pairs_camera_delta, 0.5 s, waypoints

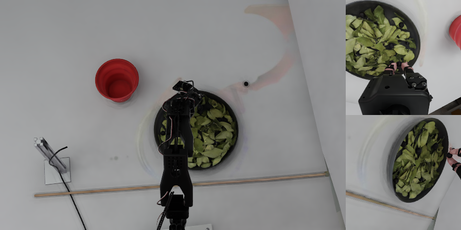R 16 -15 1334, 5 7 100, -74 -67 8, 9. Camera 1358, 0 -34 -94

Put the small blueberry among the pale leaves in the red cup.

position x=-88 y=-44 z=-2 rotation rx=+11.5 ry=-10.1 rz=-27.1 grip=-4
